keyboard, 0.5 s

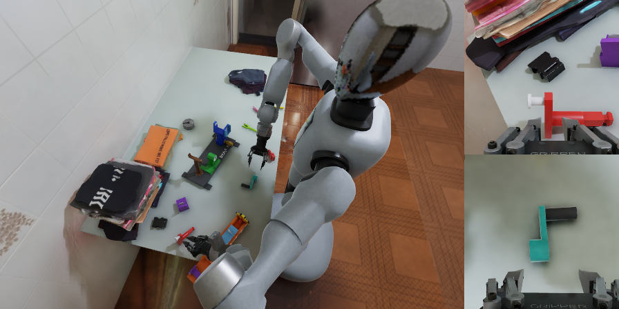R 123 990 597, -18 84 -51, -93 2 36, 61. L -200 972 223, -73 58 36, 62 34 71, 23. Camera 1041, 0 82 57, 100 0 0

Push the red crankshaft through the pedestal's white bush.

L> a15 f7 w8 i1 j1 x1
